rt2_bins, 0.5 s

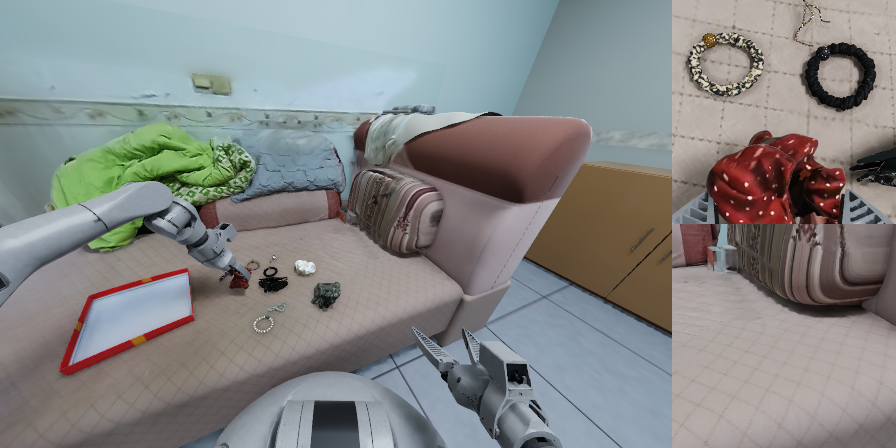R 335 -263 126, 93 -1 -38, 0 -100 1, 119. L 581 359 65, 39 -12 -91, -28 -96 1, 65. Base. Camera 35 22 592, 88 -2 -48, 0 -100 4

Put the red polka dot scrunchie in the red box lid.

0 128 128 128 128 128 128 2 127 131 147 129 128 128 204 128 128 128
